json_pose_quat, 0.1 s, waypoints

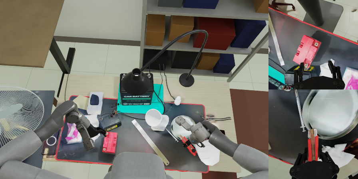R 292 -274 47, -1 -1 -100, 64 -77 0, 29. L 268 227 133, -22 -38 -90, -46 85 -24, 70. Camera 29 24 1251, 44 3 -90, 7 -100 1
{"right": {"position": [0.292, -0.274, 0.047], "rotation": [0.001, 0.940, 0.340, -0.005], "gripper": 0.029}, "left": {"position": [0.268, 0.227, 0.133], "rotation": [0.155, 0.216, -0.950, 0.162], "gripper": 0.070}}

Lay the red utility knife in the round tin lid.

{"right": {"position": [0.315, -0.271, 0.046], "rotation": [0.004, 0.936, 0.351, -0.001], "gripper": 0.000}, "left": {"position": [0.268, 0.228, 0.133], "rotation": [0.157, 0.218, -0.949, 0.163], "gripper": 0.071}}
